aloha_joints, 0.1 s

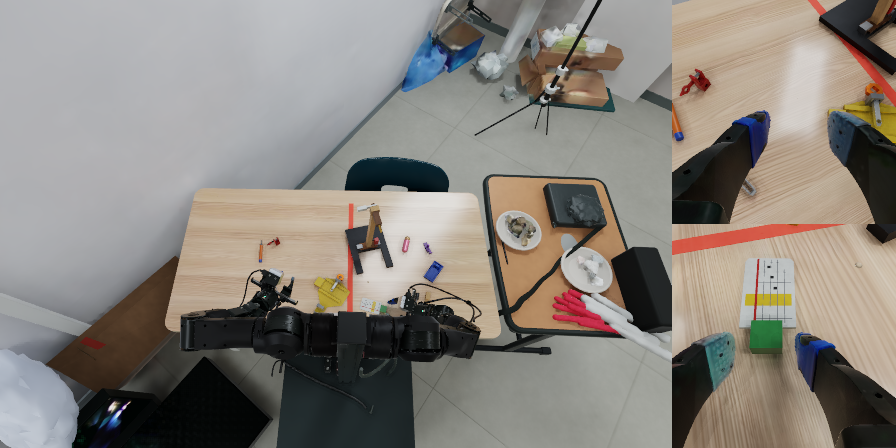R joints 13 45 -65 50 0 28 51, 179 -141 27, 22 84 -50, 97 -25 0, 38. L joints 19 -86 46 111 -64 13 -29, 236 208 171, 80 -37 -48, -42 -91 0, 37. Camera -160 24 1328, 46 2 -89, 4 -100 0
[0.326, -1.503, 0.797, 1.944, -1.113, 0.227, -0.509, 0.40, 0.221, 0.794, -1.131, 0.869, 0.000, 0.491, 0.887, 0.40]

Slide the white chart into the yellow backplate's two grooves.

[0.326, -1.503, 0.797, 1.944, -1.113, 0.227, -0.509, 0.40, 0.235, 0.762, -1.142, 0.818, -0.017, 0.491, 0.909, 0.40]
